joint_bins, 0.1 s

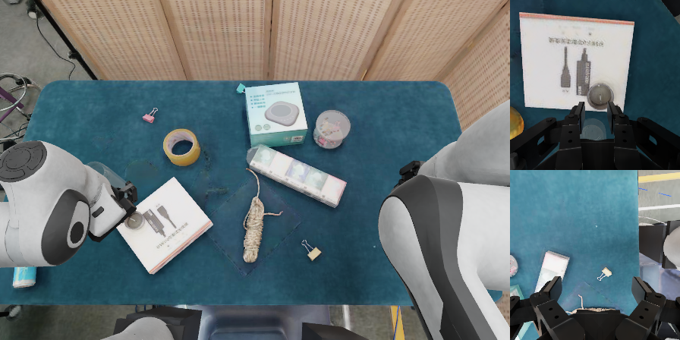R joints -1 -41 1 -155 0 112 46, 321 -250 302, -3 -2 -100, -100 1 3, 85. L joints 0 -27 20 -171 13 145 90, 300 332 139, 1 -2 -100, -79 62 -2, 28. Camera 173 1 840, 36 4 -93, 11 -99 0

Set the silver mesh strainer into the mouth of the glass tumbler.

128 128 128 128 128 128 128 255 128 129 128 128 127 128 128 86
